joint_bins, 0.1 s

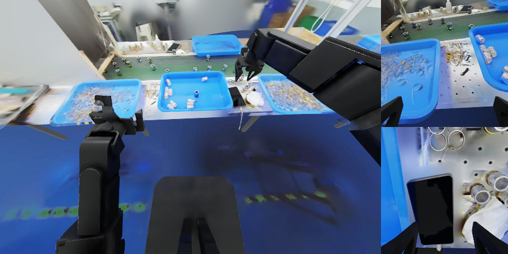R joints -71 27 71 -56 -71 -22 88, 710 -243 88, 1 0 -100, 7 -100 0, 59. L joints -12 -10 5 134 3 2 -51, 467 262 129, 94 9 -32, 5 -99 -13, 99. Torso joints 120. Base. Camera 219 23 442, 50 0 -87, 0 -100 0

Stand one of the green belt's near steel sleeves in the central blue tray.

128 128 128 128 128 128 128 152 128 128 128 128 128 128 128 252 128 132 129 128
